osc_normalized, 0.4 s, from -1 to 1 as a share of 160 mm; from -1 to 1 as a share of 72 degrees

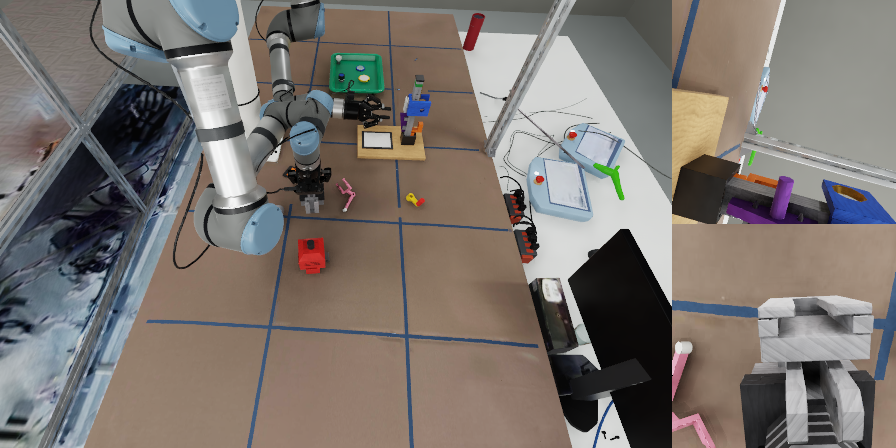R 285 -326 104, -2 30 -95, -99 -12 -2, 55. L 550 38 136, 100 -1 -3, 3 24 97, 32. Camera 410 -1103 1005, -3 57 -82, 100 6 1

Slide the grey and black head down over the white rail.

[0.346, 0.296, 0.438, 0.244, -0.090, -0.071, 0.65, -0.082, -0.053, 0.315, -0.417, 0.066, -0.070, 0.13]
